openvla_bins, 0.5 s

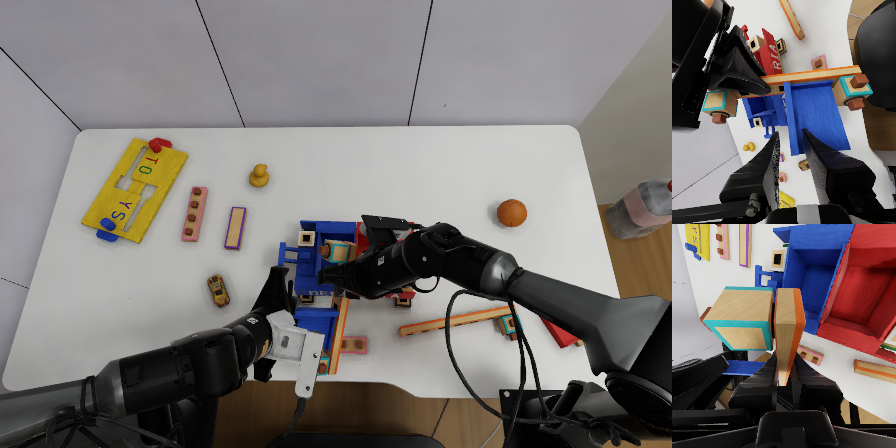R 14 108 717, -49 35 80, 87 10 48, 15. L -70 137 676, 30 -6 95, -16 98 11, 30. Camera 854, -4 -40 -92

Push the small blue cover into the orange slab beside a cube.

132 125 129 107 142 165 0 118 130 96 128 128 128 77
